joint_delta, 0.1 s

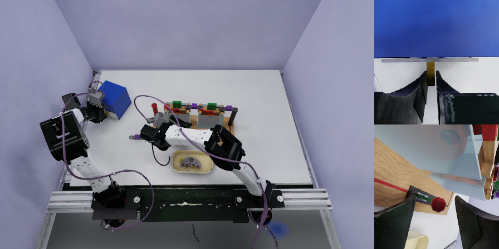R joints 63 132 104 -57 60 15, 311 9 86, 79 -34 -50, 30 -49 81, 60. L joints 28 109 63 -9 37 40, 415 432 42, 68 -32 -66, -41 -91 1, 11. Camera -167 9 942, 50 -1 -86, 0 -100 0

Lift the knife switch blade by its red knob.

R501500507485505507501 L501500499509502499489
